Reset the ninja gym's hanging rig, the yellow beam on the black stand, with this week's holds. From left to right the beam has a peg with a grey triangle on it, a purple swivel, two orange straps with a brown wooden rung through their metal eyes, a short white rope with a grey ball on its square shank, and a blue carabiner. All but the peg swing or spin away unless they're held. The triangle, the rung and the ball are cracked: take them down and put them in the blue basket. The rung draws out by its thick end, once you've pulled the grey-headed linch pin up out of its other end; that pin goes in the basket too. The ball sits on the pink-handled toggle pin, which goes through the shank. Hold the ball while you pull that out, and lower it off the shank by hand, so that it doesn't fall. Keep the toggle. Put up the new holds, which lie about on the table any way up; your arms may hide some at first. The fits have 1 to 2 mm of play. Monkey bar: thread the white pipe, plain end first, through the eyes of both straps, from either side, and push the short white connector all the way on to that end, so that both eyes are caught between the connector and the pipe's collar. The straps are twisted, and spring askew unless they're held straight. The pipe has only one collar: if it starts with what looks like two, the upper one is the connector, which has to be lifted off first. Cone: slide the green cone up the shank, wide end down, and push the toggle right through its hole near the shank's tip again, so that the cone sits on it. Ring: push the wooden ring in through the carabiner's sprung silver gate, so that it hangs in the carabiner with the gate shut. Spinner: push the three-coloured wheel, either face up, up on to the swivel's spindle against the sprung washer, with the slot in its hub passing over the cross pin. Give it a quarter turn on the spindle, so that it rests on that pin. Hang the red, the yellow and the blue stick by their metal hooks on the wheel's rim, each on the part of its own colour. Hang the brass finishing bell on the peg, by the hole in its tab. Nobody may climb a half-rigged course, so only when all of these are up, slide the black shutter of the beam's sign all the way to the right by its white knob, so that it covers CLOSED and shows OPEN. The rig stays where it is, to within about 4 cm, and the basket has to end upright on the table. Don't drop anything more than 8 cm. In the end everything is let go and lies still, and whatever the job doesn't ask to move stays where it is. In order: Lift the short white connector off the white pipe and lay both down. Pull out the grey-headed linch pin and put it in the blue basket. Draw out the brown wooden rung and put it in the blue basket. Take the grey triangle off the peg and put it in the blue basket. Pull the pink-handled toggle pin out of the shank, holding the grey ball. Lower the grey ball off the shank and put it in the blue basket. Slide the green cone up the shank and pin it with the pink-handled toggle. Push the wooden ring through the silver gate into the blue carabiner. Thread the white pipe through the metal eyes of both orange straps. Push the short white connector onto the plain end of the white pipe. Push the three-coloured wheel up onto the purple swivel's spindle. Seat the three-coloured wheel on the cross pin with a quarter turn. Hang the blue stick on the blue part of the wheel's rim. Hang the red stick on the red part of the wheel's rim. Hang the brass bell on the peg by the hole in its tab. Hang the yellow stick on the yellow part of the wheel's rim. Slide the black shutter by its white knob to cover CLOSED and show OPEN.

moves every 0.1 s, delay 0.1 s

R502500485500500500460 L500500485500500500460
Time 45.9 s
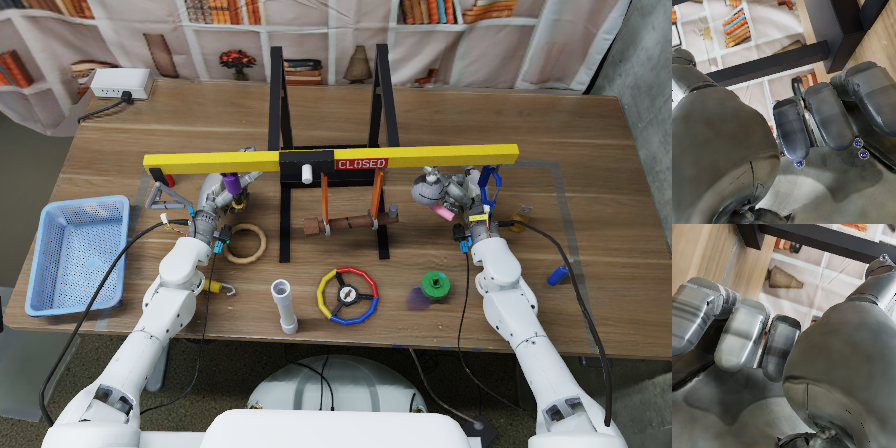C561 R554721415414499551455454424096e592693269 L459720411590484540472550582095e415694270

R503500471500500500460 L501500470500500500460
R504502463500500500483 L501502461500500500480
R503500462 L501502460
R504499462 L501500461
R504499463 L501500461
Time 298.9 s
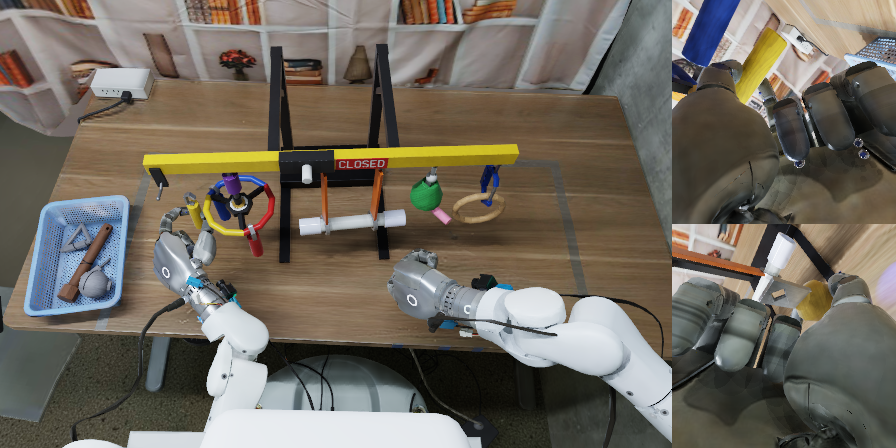C561 R539705343519557580597498478034e625660246 L433708374515530594401501515019e451699227

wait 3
Re500499501 Le493501501
L506500499501498500490
Re500500501 L507499499e503500502
L512502499500498498490e510500503
Re500500501 L507502499e502501503
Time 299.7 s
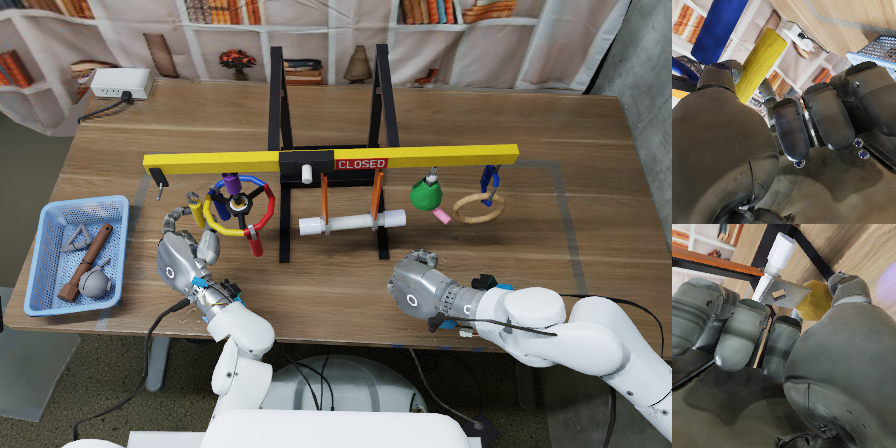C561 R539705343519557580597498478034e625660246 L435707373512529595401500512019e451699228

L511502499
L511502498
L510502498
Re500500501 L504503499e497501501
L504505499
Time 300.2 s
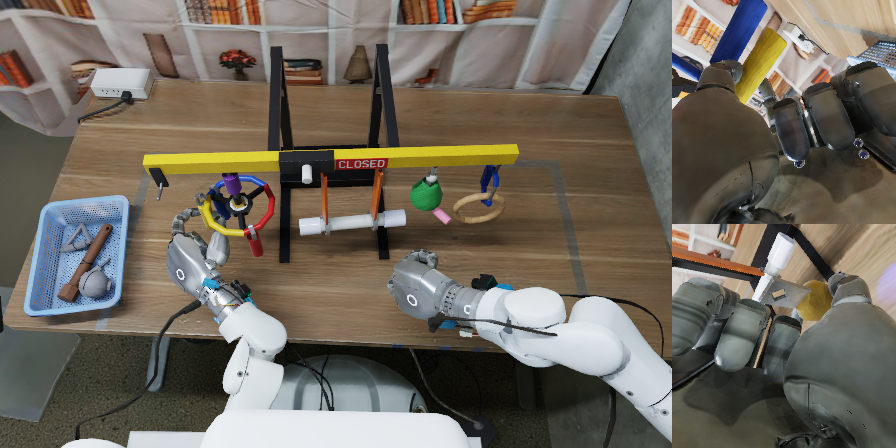C561 R539705343519557580597498478034e625660246 L439707373512529595401502512019e452699229

L506505499
L508506499
L504507499
L502509499
L500509499
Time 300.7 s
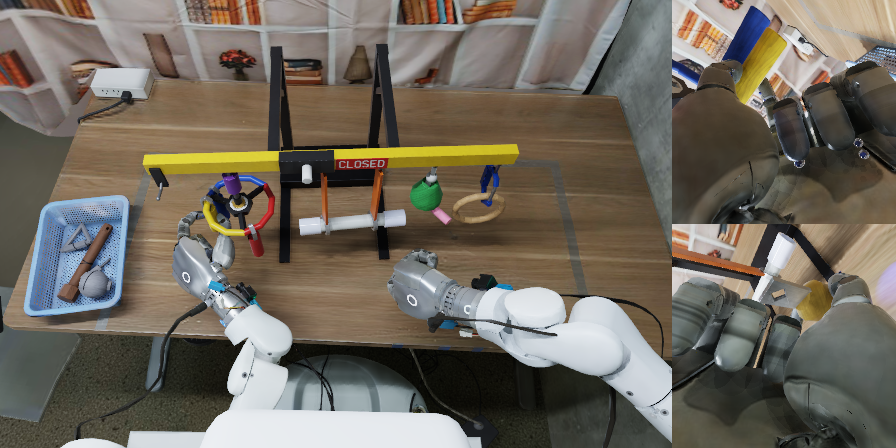C561 R539705343519557580597498478034e625660246 L441710372512529595401501512019e452699229

L500507500
L500504500
L499502500
L499502500
L500502500
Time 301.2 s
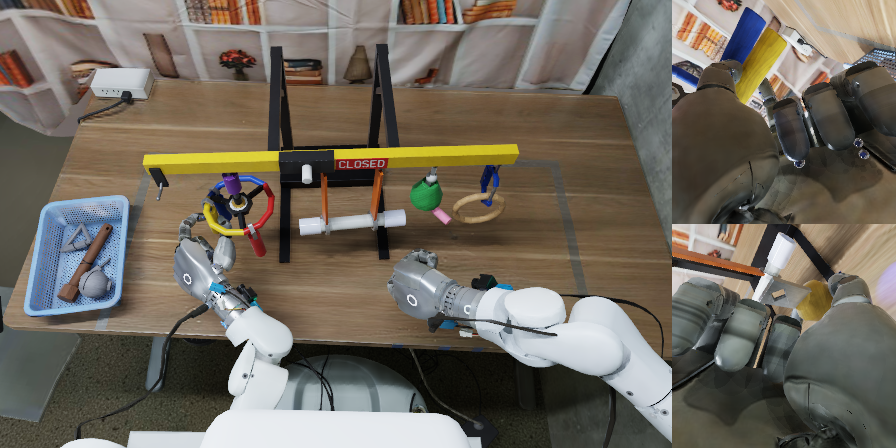C561 R539705343519557580597498478034e625660246 L441711373512529595401501512019e452699229

hold
hold
hold
R485497501499505504490 L500501500499500500527
R471494502498509509490 L500501500499500500527
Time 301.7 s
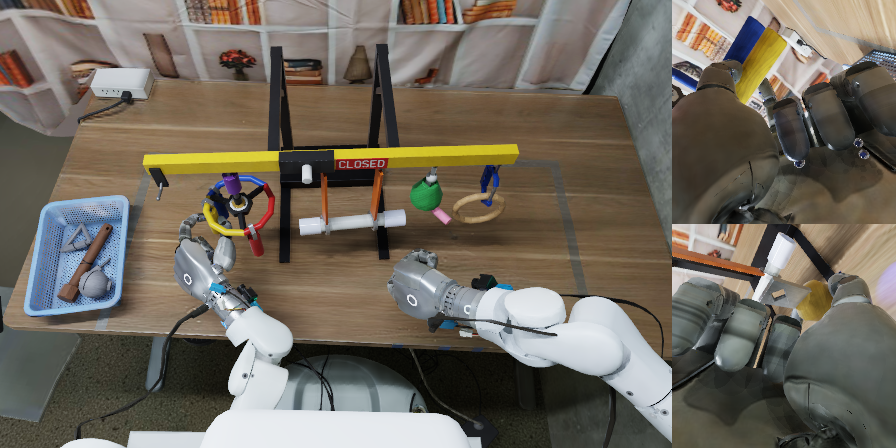C561 R538705343521557579597500474034e624662248 L441711372512530595401502512022e452699229

R470495500498507509490 L500499500500500500518
R468495500498507509490
R464494501498508510490
R464494499498506509490
R464494499497504508490 L499497491
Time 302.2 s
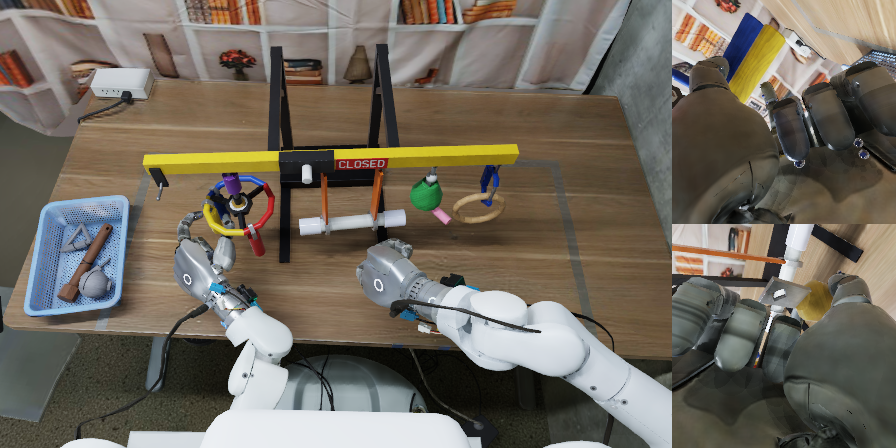C561 R523702345523563574591514460034e619671257 L441711372512530595401502512040e452699228

R462493500497503509490 L498495482
R464493501497503509490 L498496479
R466494501496502508490 L494498481500501499500
R464493502496501507490 L490500482500502498500
R465494502497501507490 L488502483500503499500
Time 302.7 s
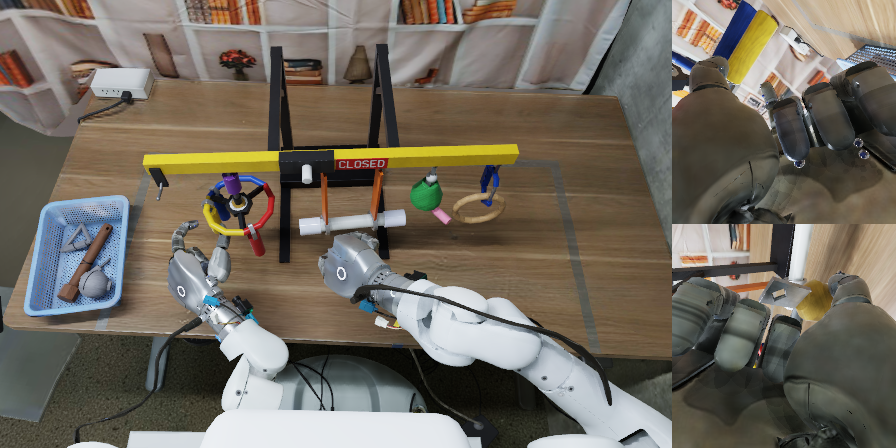C561 R506698345518570569585523454034e605685266 L439709364514529595401504513040e450696220

R464494502497500506490 L480506487500505498500
R464494502496499505490 L474511491500506496500e491491480
R463493503497498505490 L468511492500506496500e492491482
R463493502497498504490 L466514492500506495500
R463493502497497502490 L465514492500507495500
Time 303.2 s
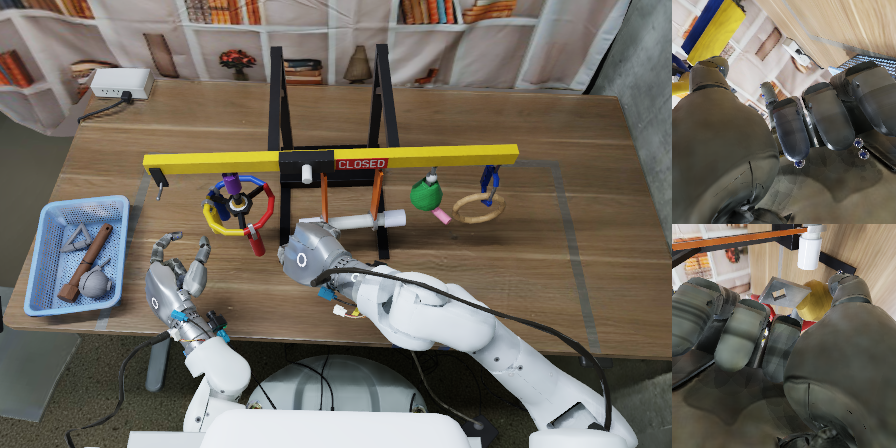C561 R488695347511575565583529453034e589692276 L429713360527526593404512525040e443693212

R463493503498496502490 L466515493500507496500
R463493503499495500490 L466515493500507497500
R464494502499494498490e474493531 L466516493499507496500
R464493502500494498490e476490532 L466516493499507496500
R464493503501493497490 L477510495500504499500
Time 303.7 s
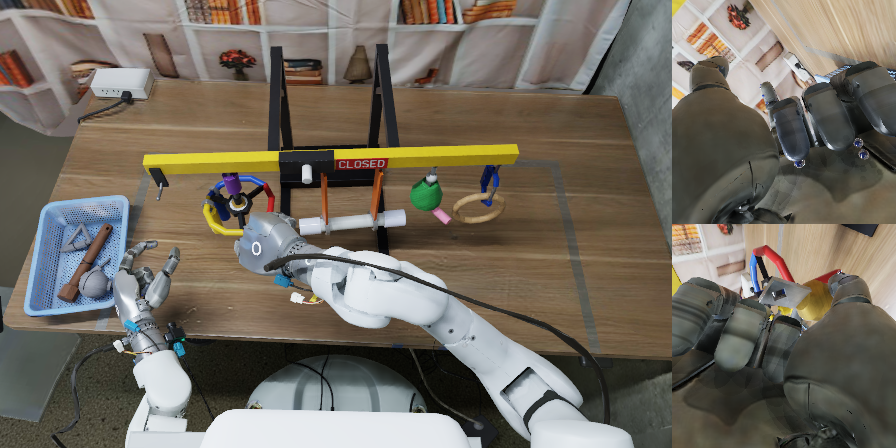C561 R470691348506577564587528459034e574691289 L415719358543521588410522539040e433690209

R462493503501492495490 L488506497
R465493503501493495490 L498503499
R466493503502494494490 L499502499
R465494503503493492490
R468495502503493493490e476475528
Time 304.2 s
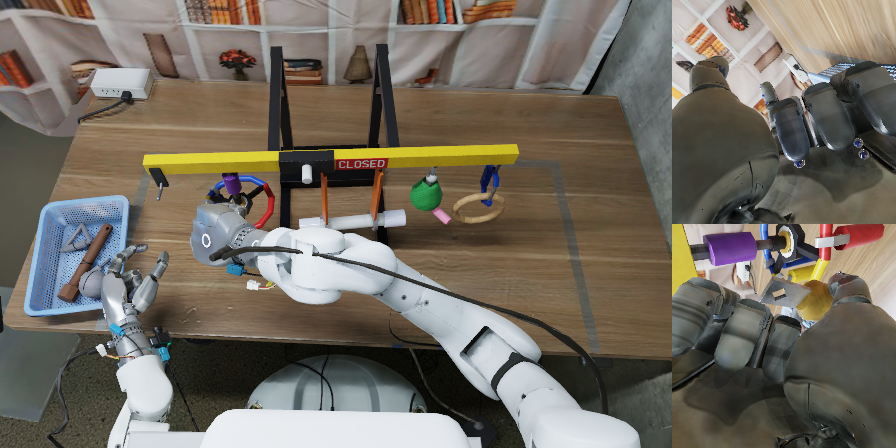C561 R452687349505575566593521470034e560684302 L412720358543521588410521539040e430689209

R469494503505494491490e475471528
R467494504506494489490
R469494501506494491490
R475496503506496491490
R478497504506497491490e477470516
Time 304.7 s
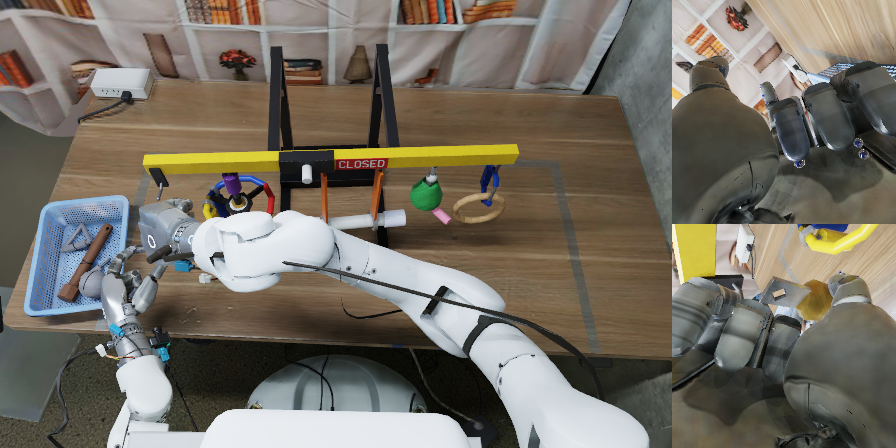C561 R438684351509568573598508480034e546671313 L412721357543522587410521539040e430689209

R479496502505497492490e480469516
R484497503505497493490
R490498502503498495490
R494500505502499497490
R496500507e499484509
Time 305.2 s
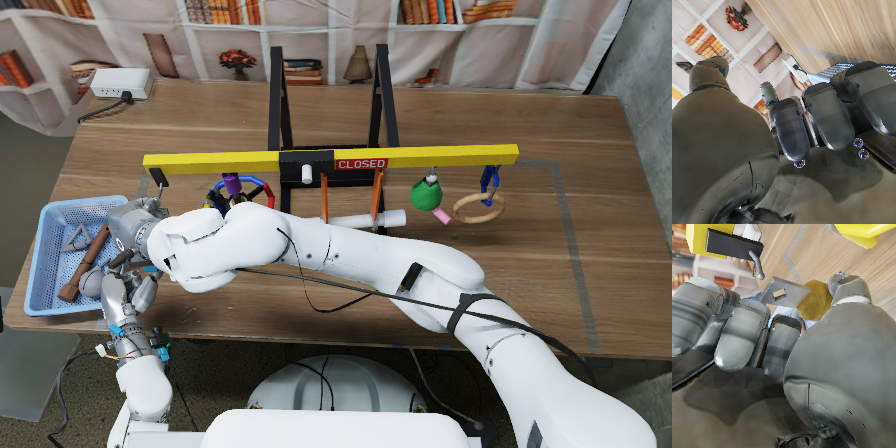C561 R430683352513563577599500484034e539661318 L412721357543522587410521539040e430689209

R496499507501499498490e501482510
R497498509502499498490
R496499508
R495499506501499498490
R496499505e498485506
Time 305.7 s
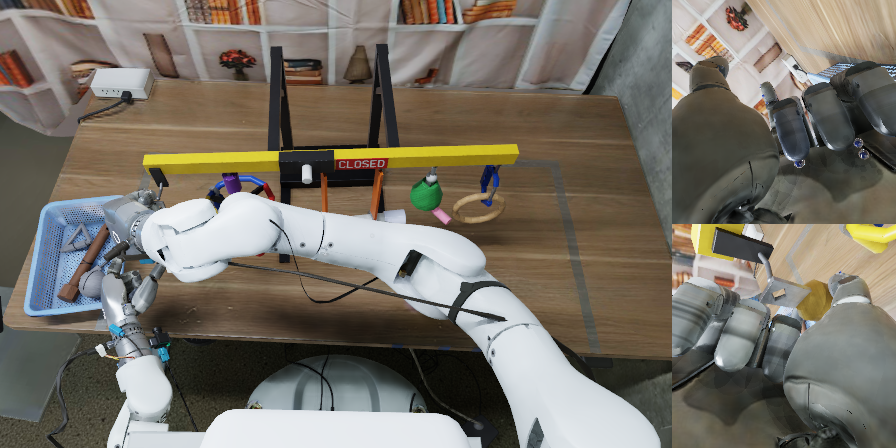C561 R429683355513561578599498485034e538656321 L412721357543522587410521539040e430689209

R498499503e501488506
R501499503
R501500501
hold
hold
